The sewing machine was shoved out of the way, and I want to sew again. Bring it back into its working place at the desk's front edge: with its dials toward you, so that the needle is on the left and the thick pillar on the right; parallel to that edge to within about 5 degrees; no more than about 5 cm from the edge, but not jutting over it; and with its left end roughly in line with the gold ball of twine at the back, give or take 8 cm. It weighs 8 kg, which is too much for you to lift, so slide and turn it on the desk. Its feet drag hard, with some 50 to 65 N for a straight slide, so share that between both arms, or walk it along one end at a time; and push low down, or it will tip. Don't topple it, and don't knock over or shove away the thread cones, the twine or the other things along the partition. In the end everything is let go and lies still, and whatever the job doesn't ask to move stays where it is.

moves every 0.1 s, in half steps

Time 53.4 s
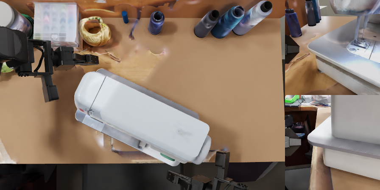C586 R527700196421558520558581490000e580626121 L470697289582556508445583492000e416622227

R485500516493514504500e492506502 L531514499504504499500
R489500513495510503500e511498504 L521508501502504502500
R490504502 L518508498
R490502502 L518504498
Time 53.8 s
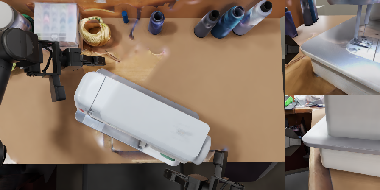C586 R525700198422558523556581485000e580627121 L474699289582556507444583495000e419623228

R491500506 L512504499
R492500508e513498505 L512504497
R491500506500502502500e517496504 L514504497
R494502501 L512504497
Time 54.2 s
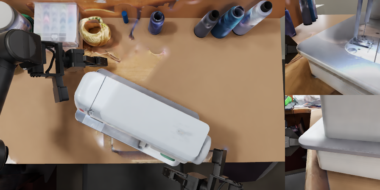C586 R524700199422558524556582485000e582627122 L476700288582557507444582495000e419623228

R492500500 L514502499
R494500501 L508502500
R497500503 L506500501
R497500503
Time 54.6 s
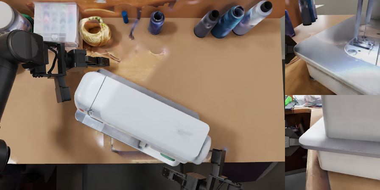C586 R523701199422558523556582484000e581627122 L478700288582556507444583495000e420624227

R497498503
R497498503
R497498503
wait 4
R499500513498502500500 L504500491
R495500524498504500500 L509502484
R503500530504506499500 L504508474498502498500
